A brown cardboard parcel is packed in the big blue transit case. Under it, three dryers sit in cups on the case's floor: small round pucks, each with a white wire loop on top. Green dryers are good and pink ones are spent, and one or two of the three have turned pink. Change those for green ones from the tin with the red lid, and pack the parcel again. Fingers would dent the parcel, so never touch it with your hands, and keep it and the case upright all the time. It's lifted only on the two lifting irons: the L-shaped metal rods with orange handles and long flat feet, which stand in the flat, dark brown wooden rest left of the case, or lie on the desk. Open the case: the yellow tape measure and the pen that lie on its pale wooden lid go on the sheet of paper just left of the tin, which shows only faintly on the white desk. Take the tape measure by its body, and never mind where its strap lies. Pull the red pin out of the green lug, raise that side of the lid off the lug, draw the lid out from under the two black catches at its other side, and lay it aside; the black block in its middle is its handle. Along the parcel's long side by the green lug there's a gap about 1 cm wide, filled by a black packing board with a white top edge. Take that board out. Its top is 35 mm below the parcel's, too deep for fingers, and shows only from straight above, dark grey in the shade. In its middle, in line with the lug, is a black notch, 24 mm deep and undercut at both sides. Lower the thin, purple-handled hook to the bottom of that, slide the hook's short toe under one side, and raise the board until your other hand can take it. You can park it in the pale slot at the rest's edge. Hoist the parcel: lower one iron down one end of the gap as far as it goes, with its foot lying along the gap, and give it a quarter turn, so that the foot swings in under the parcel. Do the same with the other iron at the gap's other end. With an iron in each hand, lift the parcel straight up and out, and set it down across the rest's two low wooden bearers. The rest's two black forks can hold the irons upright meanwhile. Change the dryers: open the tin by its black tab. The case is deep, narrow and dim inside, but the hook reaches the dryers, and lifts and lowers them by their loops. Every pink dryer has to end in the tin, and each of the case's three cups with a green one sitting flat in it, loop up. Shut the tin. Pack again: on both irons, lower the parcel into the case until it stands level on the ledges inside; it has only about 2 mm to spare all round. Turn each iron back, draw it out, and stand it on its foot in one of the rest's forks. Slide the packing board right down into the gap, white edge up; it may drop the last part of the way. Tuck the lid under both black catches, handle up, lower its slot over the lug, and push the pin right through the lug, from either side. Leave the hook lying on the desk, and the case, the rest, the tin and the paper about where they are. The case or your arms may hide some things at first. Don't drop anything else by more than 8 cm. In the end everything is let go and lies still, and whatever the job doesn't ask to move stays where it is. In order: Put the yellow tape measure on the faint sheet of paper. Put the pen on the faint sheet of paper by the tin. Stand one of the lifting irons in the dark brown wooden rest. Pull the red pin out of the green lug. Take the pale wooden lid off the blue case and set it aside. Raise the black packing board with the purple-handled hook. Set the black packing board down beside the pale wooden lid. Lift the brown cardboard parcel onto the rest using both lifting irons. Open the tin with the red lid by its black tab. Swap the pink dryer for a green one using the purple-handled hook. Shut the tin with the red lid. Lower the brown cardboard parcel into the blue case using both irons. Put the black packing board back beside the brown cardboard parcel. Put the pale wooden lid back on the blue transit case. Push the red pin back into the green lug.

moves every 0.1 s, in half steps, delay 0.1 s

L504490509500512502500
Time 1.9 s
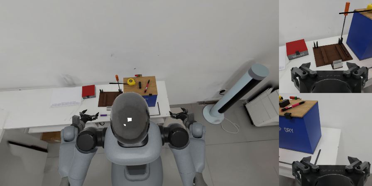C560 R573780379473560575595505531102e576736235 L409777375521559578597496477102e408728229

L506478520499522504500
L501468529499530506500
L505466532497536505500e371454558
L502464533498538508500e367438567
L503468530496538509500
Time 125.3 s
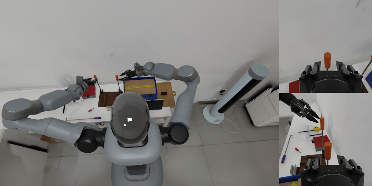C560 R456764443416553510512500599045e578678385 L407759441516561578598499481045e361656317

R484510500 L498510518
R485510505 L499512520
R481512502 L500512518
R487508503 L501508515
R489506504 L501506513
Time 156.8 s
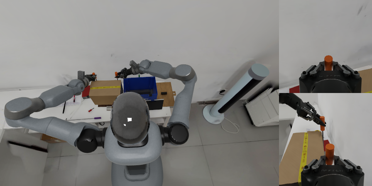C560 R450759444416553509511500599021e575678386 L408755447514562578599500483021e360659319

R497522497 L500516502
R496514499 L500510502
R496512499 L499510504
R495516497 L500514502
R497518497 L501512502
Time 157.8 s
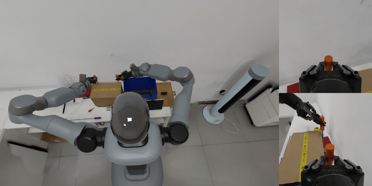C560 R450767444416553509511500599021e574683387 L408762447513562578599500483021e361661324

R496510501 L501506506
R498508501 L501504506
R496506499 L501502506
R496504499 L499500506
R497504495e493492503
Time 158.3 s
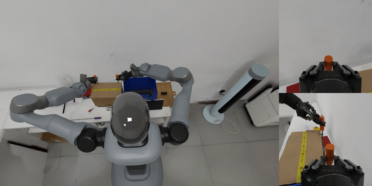C560 R450768445416553510512500599021e573684388 L408763448513562578598500483022e361661326

R497502495e494490501
R497502495
R495500495
R495500495
R495500495
R495500495
R495500495
R497500497
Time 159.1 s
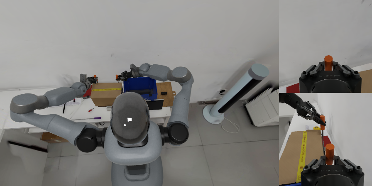C560 R450768445416553509511500599021e572684388 L408763448513561578599500483022e361661326

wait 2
R498500500500500500523 L500500500500502500523
R498500500500500500523 L500500500500502500523
R498500500500500500520 L500500498500500500520
R500500500500500500506 L501502496500500500507
L503504497
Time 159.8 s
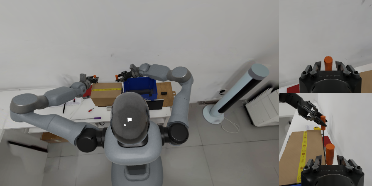C560 R449768445416553509511500599043e572683388 L407763448514561578598501482043e361661326

L503504497
L501504494
L501504496
L501504496
L501504494
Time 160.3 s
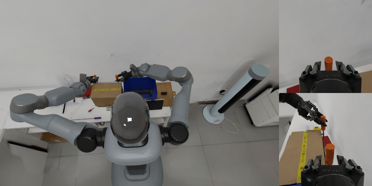C560 R449768445416553509511500599043e572683388 L408763448514561578598500482043e361661326

L501504496
L501504494
L501506494
L501506494
L501506496
L501506496
L501504496
L501502496
L501502496
L501504496
L501504496
L501504496
R515490497 L498492481
R530478497 L495480468
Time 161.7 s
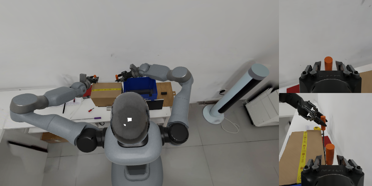C560 R450768444415553509511500599043e574682387 L407762448513561578598501482043e360661323

R548466499 L496468454
R555462494 L498462446
R563466492501500494500 L502474464500502500500
R567472487501498488500 L505492481499504504500
R560476489501496488500 L499502485499504506500
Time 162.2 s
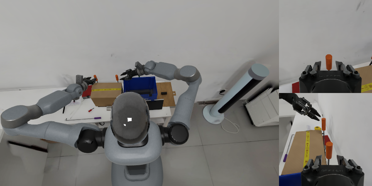C560 R464759443418556509510500599043e583675383 L405754439513561578598502482043e357664310

R560484488501494486512 L493504486500506508500
R569492485500496484512 L488508483499508512500
R574492484498496481509 L486510482499508514500
R545496490498498489500 L495508486500504508500
R545496492500498492514 L489512485500506510500
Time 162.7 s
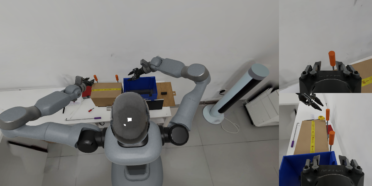C560 R479756440425566506506499600055e590666378 L402755437511561578597512477043e357661307

R563500484499496487513 L478516480500510518500
R575494487499498485509 L470518479501512521500
R545494492500498492500e525494483 L485512484501508513500
R545498490497498493514e525496483 L482516481501508513500
R559498485496498491514 L474518479502510517500
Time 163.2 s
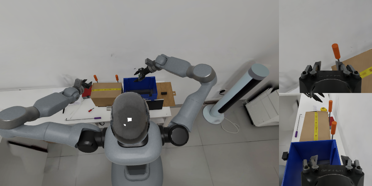C560 R492755436431572502502500600071e595661373 L396757434508560579591527470043e358657307

R575496489499498485510 L467526476502510519500
R545496492500498492500 L481516485501508513500
R545498492500498490513 L474520479501506513500
R563504484499496485513 L465524473507510516500
R573498486500494484510 L457536465506512518500
